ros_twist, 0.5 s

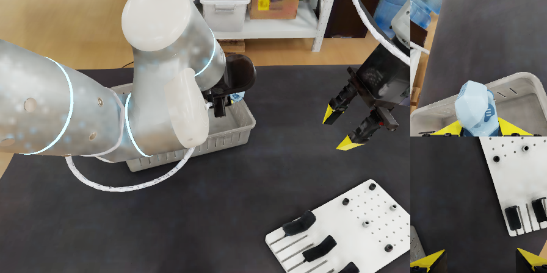R 504 -186 227, -5 36 -93, -99 -16 -1, 56. L 689 -5 150, 48 -31 -82, -87 -8 -48, 23. Camera 101 47 681, 66 0 -75, -1 -100 -1

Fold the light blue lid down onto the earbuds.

right_twist: {linear: {x: 0.000, y: 0.000, z: 0.000}, angular: {x: 0.00, y: 0.00, z: 0.00}}
right_gripper: {position: 0.057}
left_twist: {linear: {x: 0.115, y: 0.053, z: -0.013}, angular: {x: 0.38, y: -0.24, z: 0.04}}
left_gripper: {position: 0.000}
